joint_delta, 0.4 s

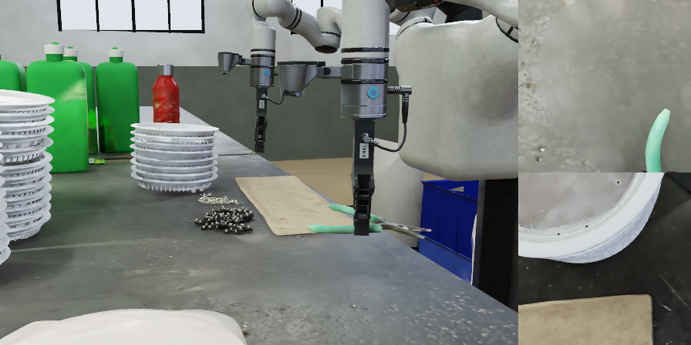R joints 22 59 -90 -97 -95 -101 214, 288 -352 77, 6 9 -99, -15 -98 -10, 34. L joints -44 -68 107 98 100 105 -206, 300 269 58, -1 0 -100, -34 -94 1, 16. Camera 590 927 253, -23 -96 -18, -97 23 0

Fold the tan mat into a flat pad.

R521559400464410514512501 L500500500500500500500484
